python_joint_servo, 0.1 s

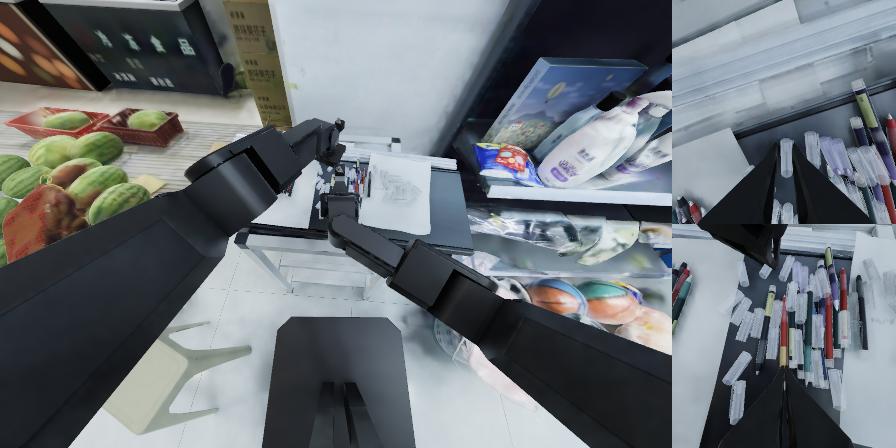R joints -27 1 60 -79 -20 -57 55, 579 17 15, 64 1 -77, 1 -100 -1, 1. L joints 58 2 -59 25 48 -2 -55, 747 42 11, 29 -13 -95, -43 -90 -1, 16. Torso joints 27. Base. Camera 219 26 530, 48 0 -88, 1 -100 1
right.servo_j([-0.464, 0.018, 1.039, -1.387, -0.348, -0.990, 0.954])
right.gripper.move(0.001)
left.servo_j([1.015, 0.030, -1.025, 0.436, 0.831, -0.030, -0.959])
left.gripper.move(0.016)
torso.move(0.027)
base.move(0.000, 0.000, 0.000)

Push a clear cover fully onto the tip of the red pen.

right.servo_j([-0.454, 0.022, 1.057, -1.403, -0.330, -1.007, 0.985])
left.servo_j([1.016, 0.030, -1.025, 0.434, 0.831, -0.032, -0.959])
left.gripper.move(0.008)
